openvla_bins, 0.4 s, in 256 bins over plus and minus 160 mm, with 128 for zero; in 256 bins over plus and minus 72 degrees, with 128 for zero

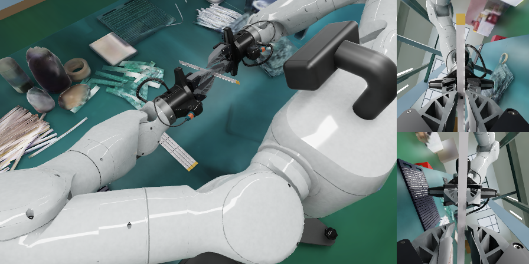R 29 -180 697, -71 61 -36, -24 -69 -68, 19. L 34 -154 669, 71 -60 36, 24 69 69, 8. Camera 798, 0 -51 -86

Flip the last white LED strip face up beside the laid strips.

133 120 124 128 128 128 58 123 128 119 128 128 128 0
